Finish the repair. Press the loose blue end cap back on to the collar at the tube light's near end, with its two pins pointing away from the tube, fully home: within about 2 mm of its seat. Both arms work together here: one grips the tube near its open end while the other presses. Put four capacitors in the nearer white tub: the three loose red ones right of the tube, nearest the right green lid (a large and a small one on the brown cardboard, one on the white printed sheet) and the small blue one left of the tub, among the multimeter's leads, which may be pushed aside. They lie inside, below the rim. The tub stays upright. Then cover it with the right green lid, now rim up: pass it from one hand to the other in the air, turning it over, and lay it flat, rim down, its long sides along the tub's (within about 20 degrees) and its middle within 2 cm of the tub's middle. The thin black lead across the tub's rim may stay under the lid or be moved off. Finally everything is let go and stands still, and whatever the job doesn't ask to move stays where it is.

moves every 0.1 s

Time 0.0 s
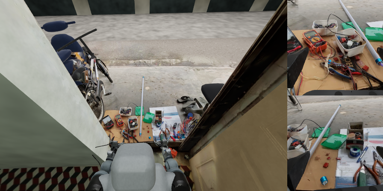C545 R537772376481527594598502519102e574747218 L435771375512526596599502488101e415750213

R492509509497501503500 L506507506498501496494
R484519518494501506500 L511514512497501493494
R474529528491502509488 L518522519495502489485
R469536534489504510488 L522528522493503487488e495519530
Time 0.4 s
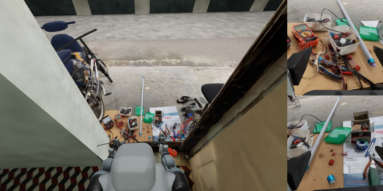C545 R530781384481535592598513515096e569756228 L441777380517530594598488486090e417755219

R465538536488503508482e484532552 L522528525493503486481e493518533
R466540535487503506489e491526556 L523529524493503487487
R468542532485501500481 L523529524493502487481
R466544529482500497486 L523530524492502486487
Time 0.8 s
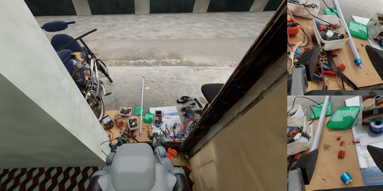C545 R518799398482553583598520507075e564766251 L451788389527536589593468484068e417762232

R471540523481498491477 L523530525492502486482e494513535
R476537516481495486484e547494595 L522529525492502487488e488510536
R488528507484490480481 L522531524492503488486
R498523501485487477488e565455608 L522531524492502487491
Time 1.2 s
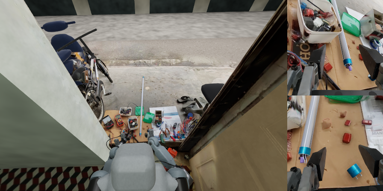C545 R509813401489577563599505512051e576762285 L461799399538539584584448487050e417767246

R502514495487485478493e548444598 L523531524491502487495e497507537
R506509493488484479500 L523530524491502487500e491504539
R509506490489483480500 L520531524491502489500
R512503489489482481500e509422576 L522532523491502488500
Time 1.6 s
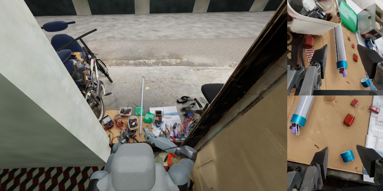C545 R509818395498590543592485536047e590738319 L471811409548542577572432492047e418769261

R514501489491483483500e501421566 L521528521492502488500e498501537
R515498493493485485500 L517526519492501490500e491498536
R512500492493488489500 L510521514494501494500
R507499495495491493500e487456527 L508515510496501496500
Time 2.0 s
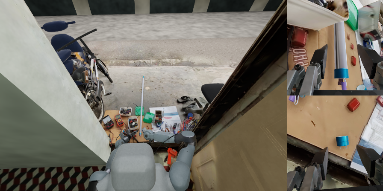C545 R513818390506595532580476556047e588713339 L477819416554542573563422498047e418769273

R506499499498496496500 L505509504498501498500e494498511
R503499501 L503503501e492498505
L499502499
hold
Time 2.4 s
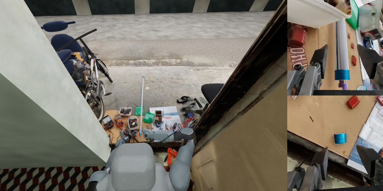C545 R514818390508595531578475558047e586708342 L478820416556542572562421498047e417768277

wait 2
R501508504 L504504505497504500500
R501517506500499500500 L510508509494507500500
R503528507500499500493e487499507 L514509517492509500493
R504534508500499499493e483498509 L519513519491511500493e488483554
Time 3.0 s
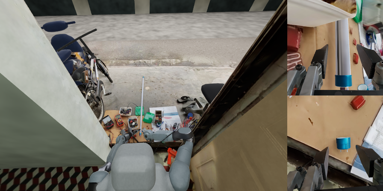C545 R514826392507595531577475559043e584708343 L484823420563548561561421499043e416766286

R506523509500499498495 L514509516495507500495e486484541
R505512506 L503510508499502502500
R502507503e491489507 L503509501
R500507500e488485510 L504504501e492494509
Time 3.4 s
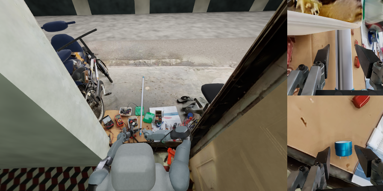C545 R515831394508595531577475559041e579707346 L487826423565549558561421499041e414763296

R501501502501499500473 L503500502500500500472e491494508
R502500501501499500473 L499502500500501501472
R501501499500500500481 L500502499499501500481
R500501499499500500489 L500501500500500500485
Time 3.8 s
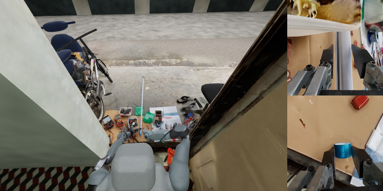C545 R515831395508594532576474559026e578705347 L487826424565550557561421499028e412761297

R500501499499500500489 L500500500500500500485
R501500499500500500489 L500500500500500500485
hold
hold
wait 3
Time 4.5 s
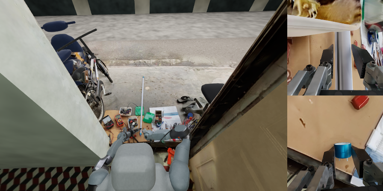C545 R515831394508594532577474559026e578705347 L487826424565550557561421499028e412761298

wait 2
R499495499500501502490
R498490497499502503490
R490486495498508511490e512485498
R482485493498513519490e520487493
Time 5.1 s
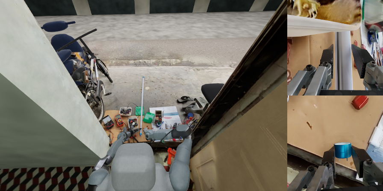C545 R512828393499595530584484552026e582703346 L487826424565550557561421499028e412761298

R481491494496514520490
R477497495494515520490
R473499499494515521490
R476500501494515520490
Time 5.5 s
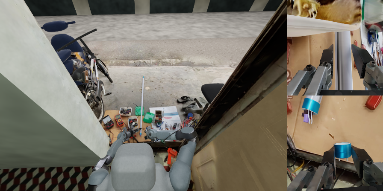C545 R503826391477594526593514533026e589705341 L487826424565550557561421499028e412761298

R477501502493515519490
R475501501492514520490
R477501502491514519490
R478501503489514519490
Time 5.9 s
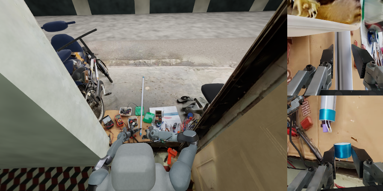C545 R492826391455587522589543510026e592711337 L487826424565550557561421499028e412761298

R479500504491511516490
R484501504493509511490e500519491
R487500502496505506490e498514495
R488500501499502503490
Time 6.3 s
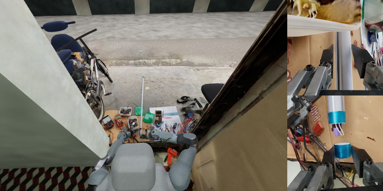C545 R487827392446582520583555498026e592717334 L487826424565550557561421499028e412761298

R492499501
R495499500
R498499500
R498499500
R497499500
R497499500
R498499500
R498499500
R497499500
R497499500
R498499500
R497499500
R497499500
R497500505
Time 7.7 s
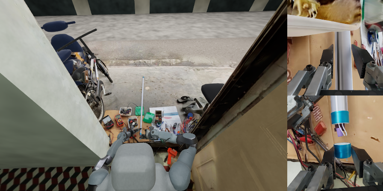C545 R486827392446582521583556497026e591718335 L487826424565550557561421499028e412761298

R497501509
R497500515
R497499519
R497498517
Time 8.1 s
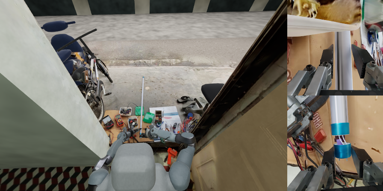C545 R485828397446582520583556497026e589718336 L487826424565550557561421499028e412761298

R498497512
R498498508
R498498508
R499497508
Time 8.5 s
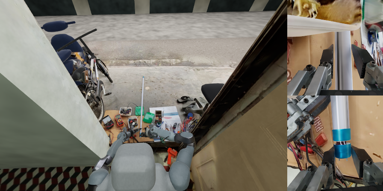C545 R485828398446582519583556498026e587718337 L487826424565550557562421499028e412761298

R500497507
R500497507
R500497507
R500497507
R500497507
R500497507
R500497507
R500497507
R501497507
R501497507
R501497507
R501497506
R501497502
R501497497
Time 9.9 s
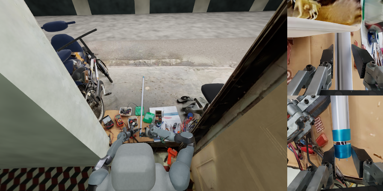C545 R485828399445581520583556497026e587718337 L487826424565550557561421499028e412761298

R501498500
R499500503
R499500506
R499499508
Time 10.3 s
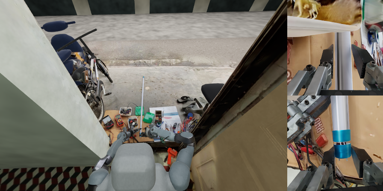C545 R485828399445581520583556497026e587718337 L487826424565550557561421499028e412761298

R500499507
R500499504
R500499504
R500499504
R500499503
R501498503
R501498503
R500499503
R500499503
R500498503
R500499503
R500499503
R500498503
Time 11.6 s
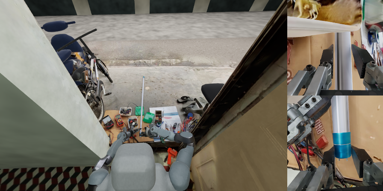C545 R485828400445581520583556498026e587718337 L487826424565550557562421499028e412761298

R501499503501500500516 L501500500500500500514
R500499503501500500516 L501500500500500500513
R500499502500500500512 L500500500500500500510
hold
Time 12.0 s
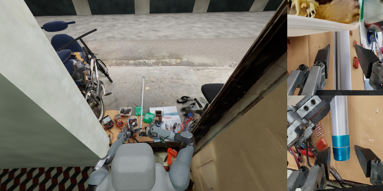C545 R486828401446581521583556498040e587718337 L487826424566550557561421498040e411761297

L498501500
R498499499 L498501500
R498499499 L498501501
R503491498 L492495496
R509483496 L486490490
R518474496502504492500 L477485485500496506500
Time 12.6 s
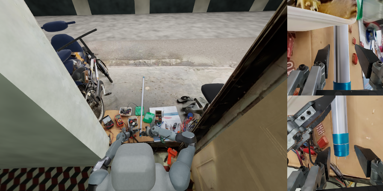C545 R490824400449583522585553496040e590715337 L483824420564552557563422500040e408761293

R521469494503507484500 L474481481499492511500e473498470
R517470498503507483500 L475477481500489514500e476498469
R522478507504507482500 L473480481500487518500
R525494518504508480500e484499511 L473485482501485518500
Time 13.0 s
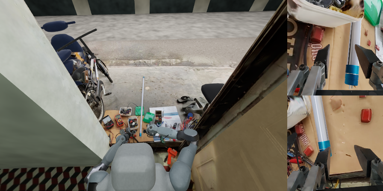C545 R501815403477592530595528487040e590708339 L470819413538565566578439514040e402762282

R522506522504508480500e473508514 L467489486503485519500
R519512523503509483500 L466495487503485518494
R520513521503508484500 L468499488503485517494
R516511516502506488500 L467502488504484518490
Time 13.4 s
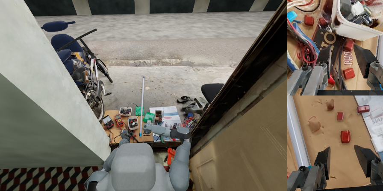C545 R508818411503594535597506476040e579711345 L453817409502567575587462532034e404764275

R512507512502504491500 L466503488505484518493
R508504507501502495500 L471504488505487515494
R502502502 L472505489504488514500
L478506491503491511500
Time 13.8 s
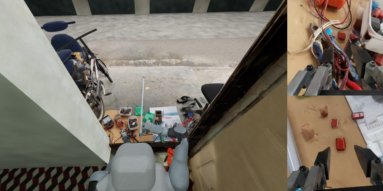C545 R511820413510593536597500474040e575711346 L441818405474558577586477546027e408766272

L486505494502494507500
L490504497501496504500
L497503499
L498501499
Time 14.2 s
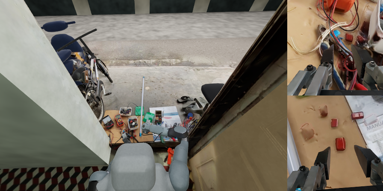C545 R511820413510593536597500474040e575712346 L438819404468555577585480549027e410767272

L498501500
L498500500
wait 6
R500508502
R501517503500498500500
R502528501500497500500
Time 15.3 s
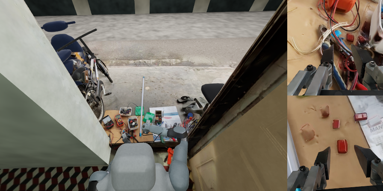C545 R511824415509593537597500476040e574713346 L438819404468555577585481549027e410767272

R503535501499498500500
R502527500
R503515500
R501507500e499509496
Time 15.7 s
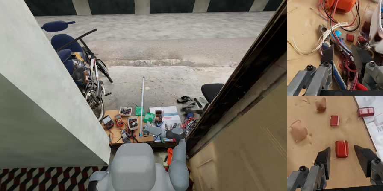C545 R511832416508593536597500477040e572717346 L438819404468555577585481549027e410767272

R499507499e499509496
R499505498500500500471
R500502499500500500471
R499502497499500500480
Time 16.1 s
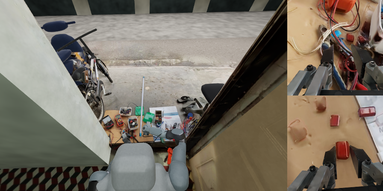C545 R511833416509593537597500478023e571719345 L438819404468555577585481549027e410767272

R499502497499500500489
R499502497500500500489
R499502497500500500489
R499502497
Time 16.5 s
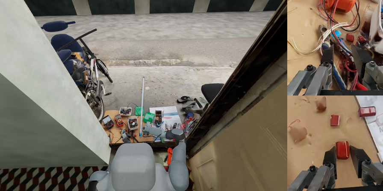C545 R511833416509593537597500478023e571718345 L438819404468555577585481549027e410767272

R500502497
R500502497
R500502498
R500502498
R500502498
R500502498
R500502498
R500502498
R500501498
R500501498
R500501498
R500501498
R496486500500499501490
R491471502500498501490
R475454515506489501490
R459447523510481502490
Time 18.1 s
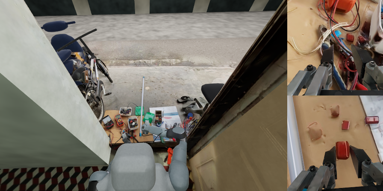C545 R505822417504591541599501488023e572714346 L438819404468555577585481549027e410767272

R450455521510479502490e494488507
R447462523510479501490e488494506
R439477523509479502490
R439487528510480502490
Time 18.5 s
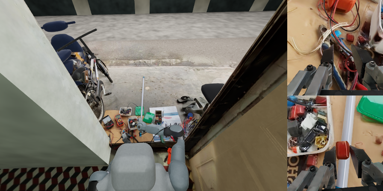C545 R481810426487585552598502521023e565712349 L438819404468555577585481549027e410767272

R444498529509483501490
R446504529508486500490e457515502
R464520522505493500490e461525495
R482538512
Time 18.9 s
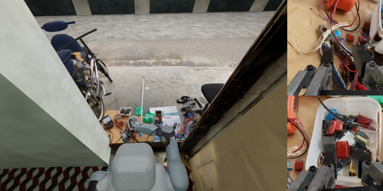C545 R461816434477580556593500538023e550717350 L438819404468555577585481549027e410767272

R499536509
R503525507
R505510507501501499514
R502501504500501499508e499506497
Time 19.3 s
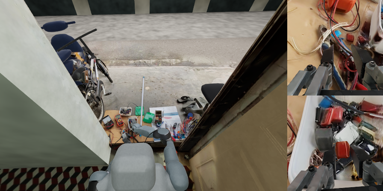C545 R461826435479580556593499536028e544723348 L438819404468555577585481549027e410767272

R500496504500500500505e501504498
R499497503
R500497504
R501496504
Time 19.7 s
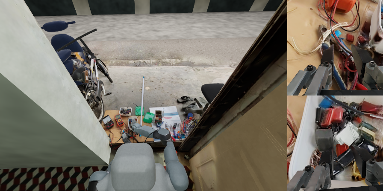C545 R461826435479581555593500536031e544724347 L438819404468555577585481549027e410767272

R500496503
R500496503
R501496504
R501497504
R500497503
R500497503
R500497503
R500497503
R500497503
R500497503
R500498503
R500499502
